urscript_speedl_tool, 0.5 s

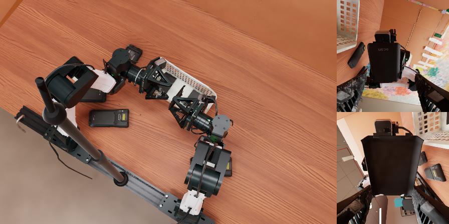R 25 1218 385, -84 1 54, -15 96 -24, 59. L -4 1212 436, 87 0 -48, 12 -97 22, 82. Camera 1394, 0 96 28, 100 0 0

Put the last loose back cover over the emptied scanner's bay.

speedl(in_tool([0.001, 0.001, 0.001, 0.00, 0.00, 0.01]), a=5) # right
rq_move(117) # right
speedl(in_tool([0.000, 0.000, 0.001, 0.00, 0.00, 0.00]), a=5) # left
rq_move(39) # left
